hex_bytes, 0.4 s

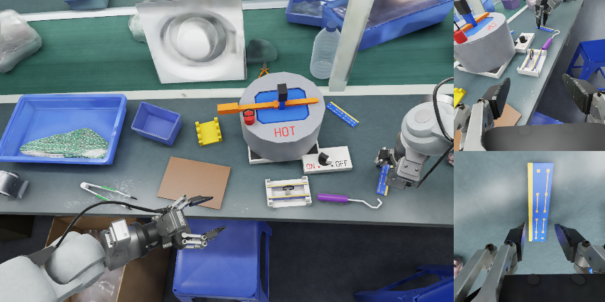R 331 832 339, 7 98 19, -93 -1 37, 43. L -110 698 195, 77 50 40, 41 9 -91, 69. Camera 850, -11 89 45, 99 12 0

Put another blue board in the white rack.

8067FA84480F7F77F7FFF8008008008008008004C9
